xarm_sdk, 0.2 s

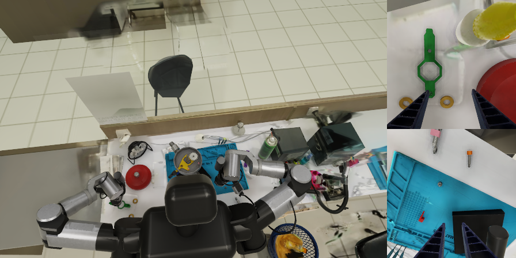R 249 -199 171, 0 0 -100, -50 87 0, 25. L 261 367 70, 8 14 -99, 97 -22 4, 64. Camera -83 -35 1323, 50 -3 -86, -11 -99 -2
right.set_servo_cartesian([249.1, -199.2, 171.0, 179.9, -0.1, -150.0])
right.set_gripper_position(209)
left.set_servo_cartesian([261.0, 367.0, 69.8, 177.5, -9.0, 77.6])
left.set_gripper_position(523)

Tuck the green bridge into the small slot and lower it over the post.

right.set_servo_cartesian([249.2, -199.2, 170.8, 179.9, -0.1, -150.0])
right.set_gripper_position(216)
left.set_servo_cartesian([228.8, 380.6, 61.6, 180.0, -9.5, 74.2])
left.set_gripper_position(524)
